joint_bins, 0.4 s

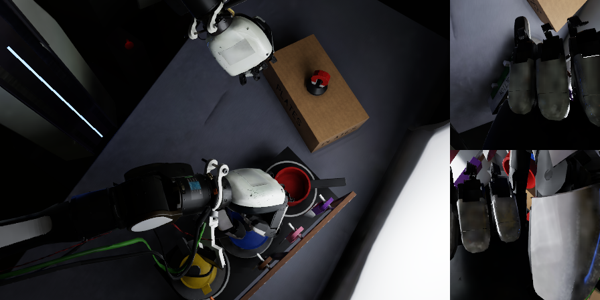R joints -5 -84 76 -9 -23 -96, 546 -10 161, -8 -2 -100, -51 -86 6, 17, tips 45 92 67, 47 50 72, 22 74 7, 36 73 -8, 46 74 -26. L joints -9 -39 30 35 72 55, 332 274 200, -33 7 -94, 92 -18 -34, 91, tips 43 -127 68, 42 -7 73, 24 -71 8, 36 -69 -6, 50 -67 -21. Camera 542 -80 833, -16 23 -96, 82 58 0

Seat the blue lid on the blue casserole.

127 128 127 125 129 130 120 128 132 129 128 124 129 128 128 128 128 128 128 128 128 128 128 128 128 128 128 128 250 128 128 128 128 128 128 128 128 128 128 128 128 128 128 128
